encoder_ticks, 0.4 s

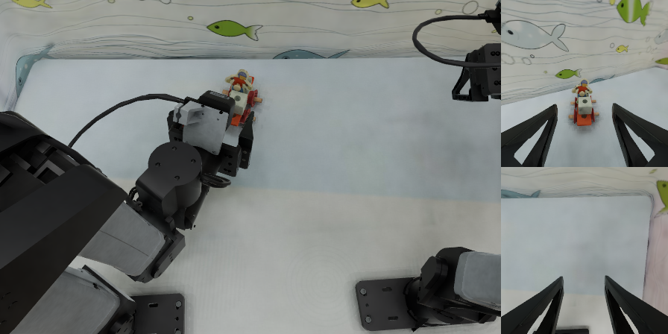R joints -22 81 66 -60 -6 -19, 282 -323 146, 29 -1 -96, -3 -100 0, 58. L joints -38 93 5 78 -15 -2, 291 56 104, 91 -38 -16, -39 -92 -1, 78. Camera -8 50 574, 40 -5 -92, -7 -100 3
1799,2968,2802,1370,1980,1828,58,1613,3101,2106,2934,1873,2022,78

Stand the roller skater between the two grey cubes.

1799,2968,2802,1370,1980,1828,58,1610,3099,2101,2933,1866,2020,78
